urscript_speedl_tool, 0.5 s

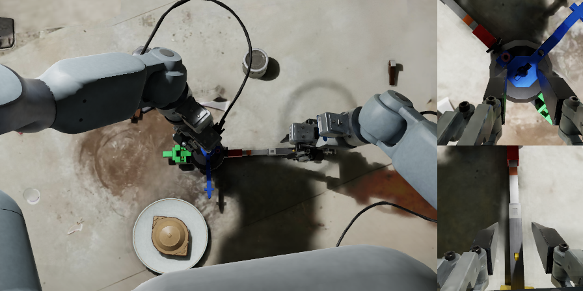R 154 1154 233, -53 85 -2, -4 0 100, 35. L -28 1124 229, 26 94 -24, -68 0 -73, 31. Camera 1204, 0 98 20, 100 0 0

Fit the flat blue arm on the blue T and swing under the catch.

speedl(in_tool([0.000, 0.000, 0.000, 0.00, 0.00, 0.00]), a=5) # right
rq_move(168) # right
speedl(in_tool([-0.009, 0.001, 0.020, -0.01, -0.02, -0.01]), a=5) # left
rq_move(255) # left
